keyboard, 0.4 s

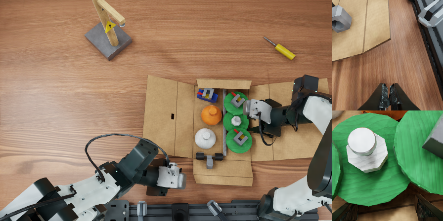R 226 872 253, -59 80 12, 17 -2 98, 57. L -2 864 67, 77 62 -12, -12 -5 -99, 0. Camera 890, -4 95 32, 100 5 0

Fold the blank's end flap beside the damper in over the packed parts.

R> d1 x1 L> a2 f10 s3
